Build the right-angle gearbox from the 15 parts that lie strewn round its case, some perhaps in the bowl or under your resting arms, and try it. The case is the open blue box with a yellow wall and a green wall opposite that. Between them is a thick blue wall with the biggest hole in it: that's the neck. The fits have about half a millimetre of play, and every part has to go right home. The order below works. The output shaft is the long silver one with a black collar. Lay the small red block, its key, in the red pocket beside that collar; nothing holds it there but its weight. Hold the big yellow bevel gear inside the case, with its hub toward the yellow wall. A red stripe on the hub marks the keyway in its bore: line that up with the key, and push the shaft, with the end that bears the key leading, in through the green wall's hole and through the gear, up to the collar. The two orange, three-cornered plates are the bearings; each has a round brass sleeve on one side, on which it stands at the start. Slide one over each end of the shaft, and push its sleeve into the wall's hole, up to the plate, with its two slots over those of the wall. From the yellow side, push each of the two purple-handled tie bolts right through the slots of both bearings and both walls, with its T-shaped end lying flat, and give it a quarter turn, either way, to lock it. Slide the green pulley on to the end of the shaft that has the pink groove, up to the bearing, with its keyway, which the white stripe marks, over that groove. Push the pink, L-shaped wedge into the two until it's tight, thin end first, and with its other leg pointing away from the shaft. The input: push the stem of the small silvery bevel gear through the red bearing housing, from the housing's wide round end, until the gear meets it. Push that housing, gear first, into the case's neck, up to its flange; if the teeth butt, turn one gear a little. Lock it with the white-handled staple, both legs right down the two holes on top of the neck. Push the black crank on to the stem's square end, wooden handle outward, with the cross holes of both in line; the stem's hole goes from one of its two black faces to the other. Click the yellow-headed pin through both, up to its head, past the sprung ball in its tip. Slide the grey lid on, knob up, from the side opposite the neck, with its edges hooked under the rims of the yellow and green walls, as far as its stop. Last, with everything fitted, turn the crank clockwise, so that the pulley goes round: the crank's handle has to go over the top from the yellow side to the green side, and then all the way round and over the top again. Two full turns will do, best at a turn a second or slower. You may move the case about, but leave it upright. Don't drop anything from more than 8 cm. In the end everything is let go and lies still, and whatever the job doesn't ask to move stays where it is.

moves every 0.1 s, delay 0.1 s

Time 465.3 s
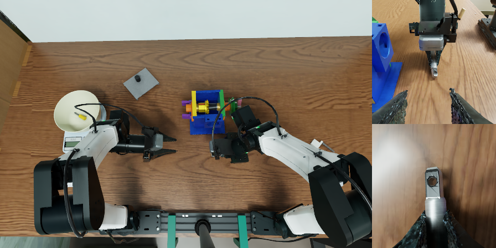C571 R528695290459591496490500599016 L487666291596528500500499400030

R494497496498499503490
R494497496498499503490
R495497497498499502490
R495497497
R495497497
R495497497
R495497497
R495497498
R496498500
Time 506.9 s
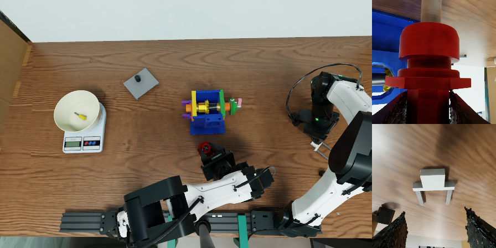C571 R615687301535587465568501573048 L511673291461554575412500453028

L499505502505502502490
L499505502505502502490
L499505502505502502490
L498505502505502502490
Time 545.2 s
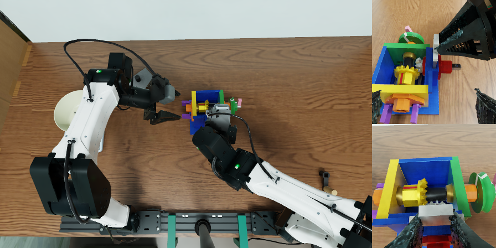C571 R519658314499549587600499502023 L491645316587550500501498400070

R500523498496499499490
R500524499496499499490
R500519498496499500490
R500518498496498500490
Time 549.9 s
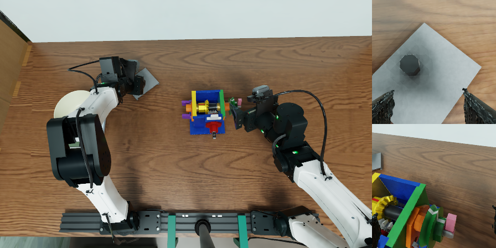C571 R543656326456541580589507546092 L445684362515577562598495482050

R497489504517446506500 L487504512501492504500
R494487499519455507500 L490503512501494503500
R490484494517469505500 L492504510501496503500
R492482494515481504500 L492504510500496503500
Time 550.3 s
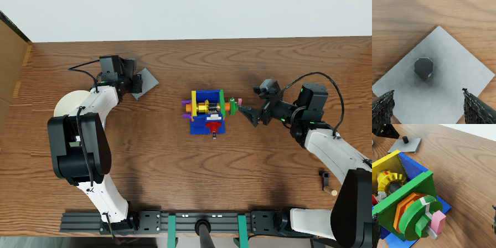C571 R546661329422534552558509581092 L443684363511577563599496488050

R493481495512488502500 L493504510500497503500
R497484499509493502500 L493504510501497503500
R499485501507495501500 L493505509500497503500
R500486502506496501500 L493505508500497502500
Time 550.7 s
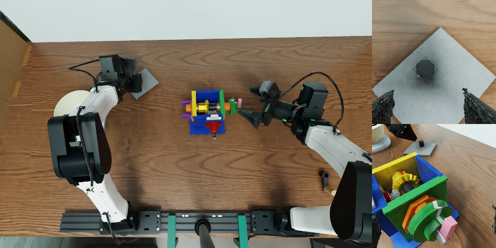C571 R544660328418531548552506585092 L443683364510577563599497488050

R500487503506496501500 L493505508500497502500
R500487503506497501500 L494505508500497502500
R500488502505497501500 L494505508500497503500
R501489502505497501500 L494505508500498503500
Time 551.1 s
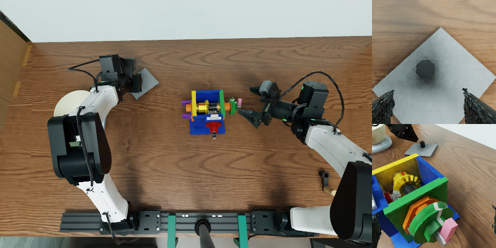C571 R544659328417530548551505586092 L443684364510577563599497488050

R501488502505497501500 L494505508500498503500
R501488503505497501500 L494505508500498503500
R501488503505497501500 L494505508500497502500
R501488503505497501500 L494505508500497502500
R501489502505498501500 L494505508500498503500
R501489503505498501500 L494505508500498503500
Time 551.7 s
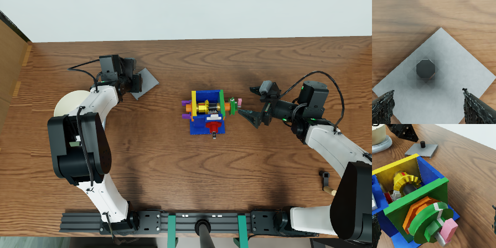C571 R544659328417530547551505586092 L443684364510577563599496488050

R501489502505498501500 L494505508500498503500
R501489502505498501500 L494505508500498503500
R501489502505498501500 L494505508500498503500
R501489502505498501500 L494505508500497503500
R501489502505498501500 L494505508500498503500
R501490502504498501500 L494505508500498503500
R500491502504498501500 L494505508500498503500
R500493502503498500500 L494505508500498502500
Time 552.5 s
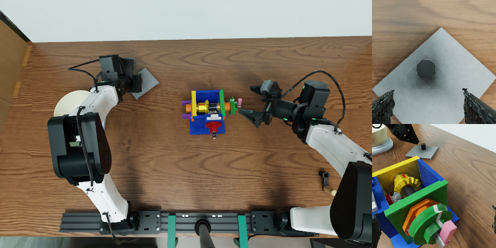C571 R544657328417528547550504586092 L443684364510577563599497489050

R500495501 L494505508500498502500
R500497501 L495504506500498502500
L495502506501498502500
L495502506501498502500
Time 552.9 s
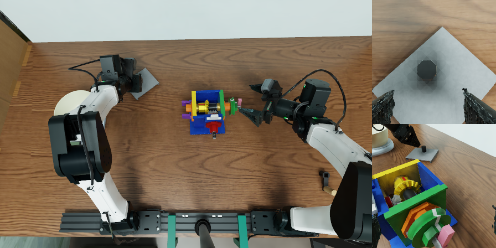C571 R544657328416528547549502587092 L443684364510577563599497489050

L496502506
L496502506
L495502506
L496508509501498502507
L498513512501499502507
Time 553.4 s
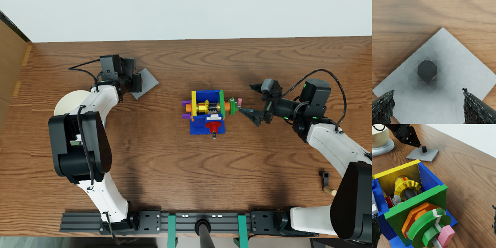C571 R544656328416528547549502587092 L442684364509577563599497489053

L498518514501499502509
L499518515501499502505
L499514515
L500510513501499502500
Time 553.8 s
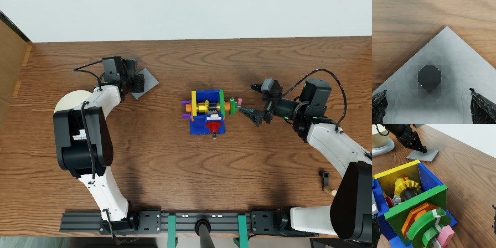C571 R544656328416528547549501587092 L442689367509577563599497489062

L500508513
L500507513
L500508513
L500509512
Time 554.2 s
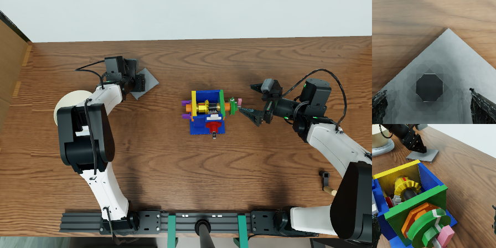C571 R544656328416528547549501587092 L442692369509577563599497489062

L500507511
L499506509
L499503508501498502500
L499503508
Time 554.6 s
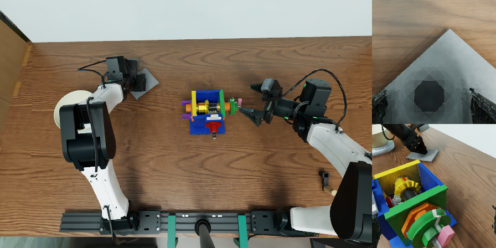C571 R544656328416528547549501587092 L443693370509577563599498489062

L499503508
L499503507
L499503506
L499503506
L499503506
L499503506
L499503506
L499503506
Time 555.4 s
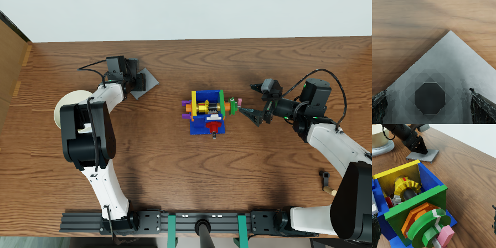C571 R544656328416528547549501587092 L442693371508577563599498489062

L500502505
L500501503
L500500502
hold
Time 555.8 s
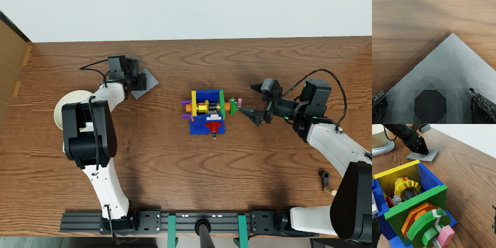C571 R544656328416528547549502587092 L443694372507577564599499490062

hold
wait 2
L500500501500500500460
L500500501500500500460
L500500501500500500460
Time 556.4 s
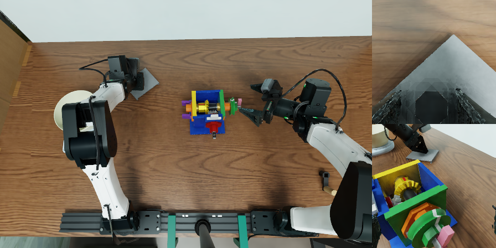C571 R544656328416528547549502587092 L442694372507577564600499490022

L500500500500500500478
L500500500500500500481
L500501500500500500481
L500501500500500500481
L500501500
L500500500
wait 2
L500494500
L500487499
L509475500500503500490
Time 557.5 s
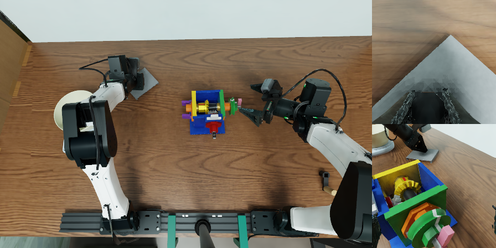C571 R544656328416528547549502587092 L442694372507577564600499490020

L519464502501505500490
L532461503502509500490
L540457505504511500490
L543454507506513500490
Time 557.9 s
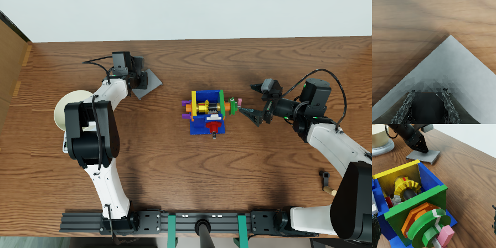C571 R544656328416528547549502587092 L450692371510580559599499485020

L530458506507510500490
L530458505506511499490
L534459502505512499490
L542457503506514499490
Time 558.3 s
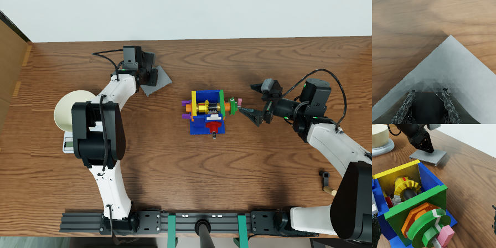C571 R544656328416528547549502587092 L459688372514580558597499477020

L536461502506512499490
L535461500505512498490
L535461499505512498490
L540458500505513498490
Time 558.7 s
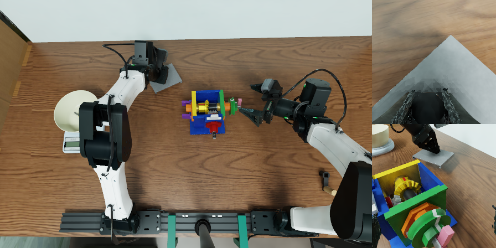C571 R544656328416528547549502587092 L471683372521580556594499467020

L535463499505511498490
L536464498505512498490
L536467495504512498490
L541465495504514498490
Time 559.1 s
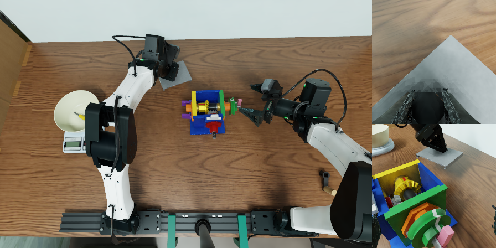C571 R544656328416528547549502587092 L483677372527579555590500456020

L534470496503512498490
L534473494503512498490
L535477493502512498490
L539478491501513499490
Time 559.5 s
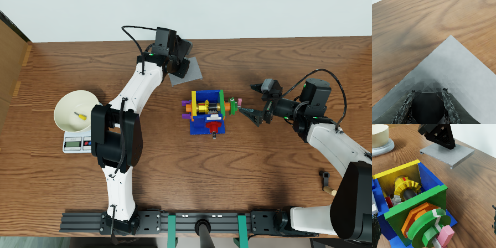C571 R544656328416528547549502587092 L495670371533578553585500447020

L534482492501512498490
L529488492500511498490
L523493491499510499490
L521493492499509499490
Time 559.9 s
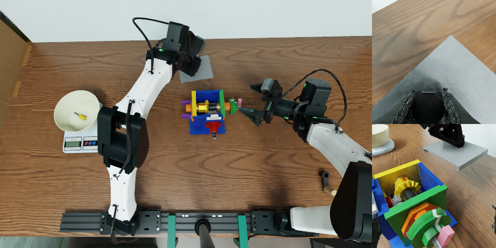C571 R544656328416528547549502587092 L504665369538577551580500440020

L521492492500509499490
L519491493500508499490
L515493493500507499490
L512494494500506499490
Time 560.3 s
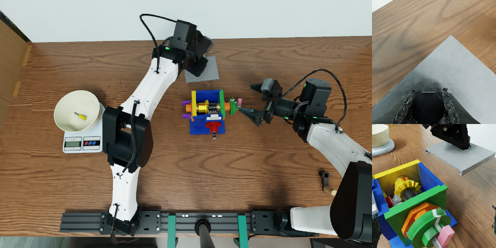C571 R544656328416528547549502587092 L510664368541577548576500435020

L510497493500505499490
L509499492499505499490
L508501491499505499490
L506501491499504499490
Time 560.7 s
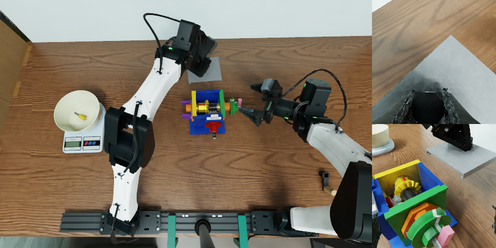C571 R544656328416528547549502587092 L513664367542577547575500433020

L504502491499504499490
L503502492499503499490
L501503491499503499490
L501502492499503499490
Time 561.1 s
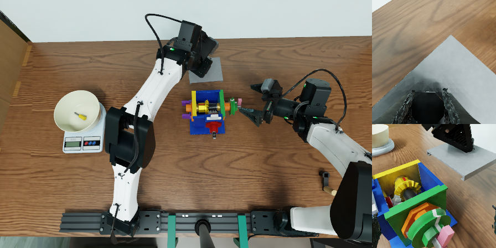C571 R544656328416528547549502587092 L513664367543577548574500433020

L501501491498503499490
L501498492499503499490
L501498492499503499490
L501498492499503499490
L501498492499503499490
L501498492499503499490
